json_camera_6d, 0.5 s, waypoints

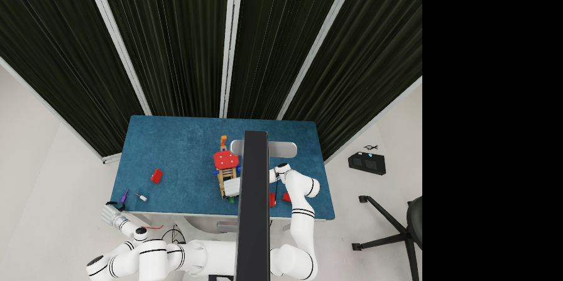R 109 294 1181, 4 67 74, -98 15 -9, 41, tips -9 71 133, -8 133 140, -15 90 84, -33 89 79, -52 94 76. L -488 339 1217, 14 -21 97, -98 -20 9, 29, tips -7 67 135, -5 119 142, 5 84 86, 23 85 82, 42 91 79. Camera 1268, 1 -48 -88
{"right": {"position": [0.109, 0.294, 1.181], "rotation": [0.176, 0.724, -0.667, -0.984, 0.154, -0.092], "gripper": 0.041, "thumb": [-0.009, 0.071, 0.133], "index": [-0.008, 0.133, 0.140], "middle": [-0.015, 0.090, 0.084], "ring": [-0.033, 0.089, 0.079], "little": [-0.052, 0.094, 0.076]}, "left": {"position": [-0.488, 0.339, 1.217], "rotation": [-0.172, 0.959, 0.227, -0.976, -0.198, 0.095], "gripper": 0.029, "thumb": [-0.007, 0.067, 0.135], "index": [-0.005, 0.119, 0.142], "middle": [0.005, 0.084, 0.086], "ring": [0.023, 0.085, 0.082], "little": [0.042, 0.091, 0.079]}}

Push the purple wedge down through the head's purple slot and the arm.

{"right": {"position": [0.111, 0.318, 1.207], "rotation": [0.175, 0.723, -0.668, -0.984, 0.153, -0.092], "gripper": 0.047, "thumb": [-0.009, 0.071, 0.133], "index": [-0.008, 0.133, 0.140], "middle": [-0.015, 0.090, 0.084], "ring": [-0.033, 0.089, 0.079], "little": [-0.052, 0.094, 0.076]}, "left": {"position": [-0.482, 0.331, 1.251], "rotation": [-0.173, 0.958, 0.228, -0.975, -0.199, 0.094], "gripper": 0.027, "thumb": [-0.007, 0.067, 0.135], "index": [-0.005, 0.119, 0.142], "middle": [0.006, 0.084, 0.087], "ring": [0.023, 0.085, 0.082], "little": [0.042, 0.091, 0.079]}}
